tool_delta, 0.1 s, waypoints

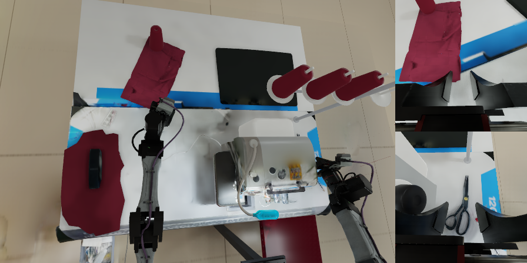R 697 759 48, -4 47 88, 100 2 4, 69. L 10 819 269, 24 38 89, 95 8 -29, 45. Camera 852, 20 96 20, 98 -20 0

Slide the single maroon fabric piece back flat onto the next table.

R500500501499499500501 L545504460500505503506
